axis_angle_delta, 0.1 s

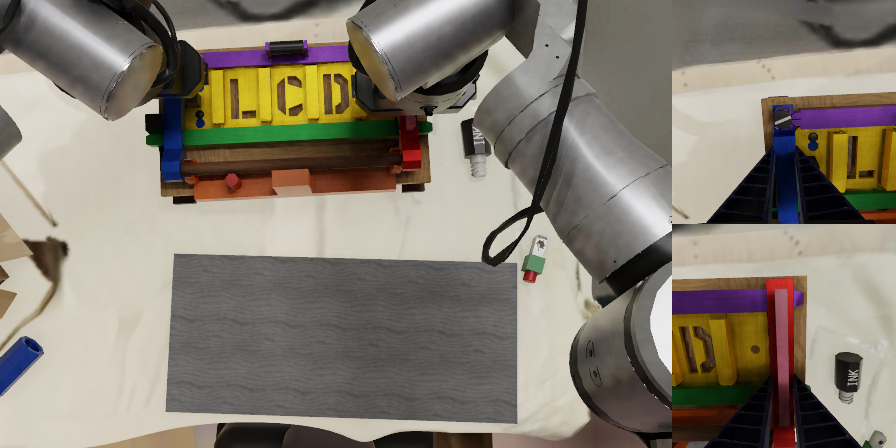R 504 -100 69, 12 -4 -99, 5 -100 4, 21. L 534 178 59, 24 -3 -97, 3 -100 4, 21. Camera 304 1 749, 10 -3 -100, 0 -100 3

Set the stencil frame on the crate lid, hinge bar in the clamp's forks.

right position: -0.1 -0.1 -0.3; rotation: -0.51 0.38 0.77 0.2; gripper: 0.0
left position: -0.1 0.0 -0.3; rotation: 0.53 0.64 -0.55 0.1; gripper: 0.0
